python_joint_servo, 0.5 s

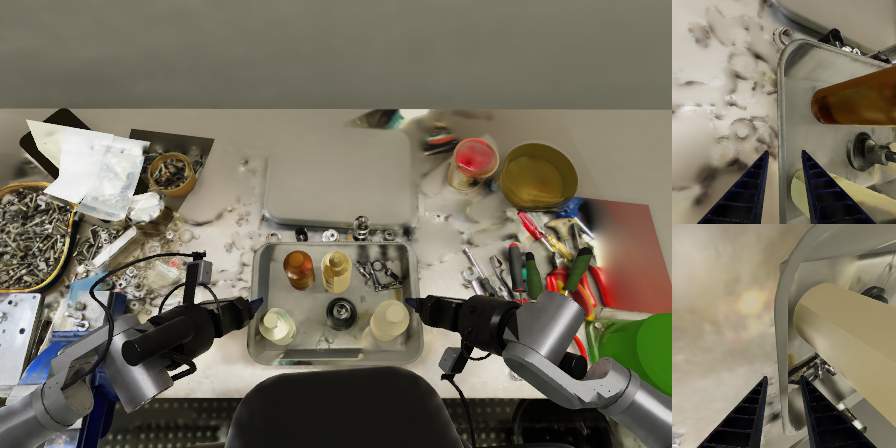R joints 10 -72 7 -141 118 -52 -37, 278 -197 41, 29 44 -85, 6 88 47, 35. L joints -11 70 -27 -143 47 55 23, 304 133 52, 44 -45 -77, -7 -88 47, 35. Camera 145 -24 866, 36 -3 -93, -8 -100 0
right.servo_j([0.168, -1.258, 0.123, -2.461, 2.061, -0.916, -0.637])
right.gripper.move(0.035)
left.servo_j([-0.186, 1.226, -0.464, -2.495, 0.822, 0.965, 0.400])
left.gripper.move(0.035)

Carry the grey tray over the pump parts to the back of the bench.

right.servo_j([0.159, -1.245, 0.142, -2.453, 2.079, -0.918, -0.638])
right.gripper.move(0.034)
left.servo_j([-0.189, 1.197, -0.492, -2.476, 0.795, 0.969, 0.409])
left.gripper.move(0.034)
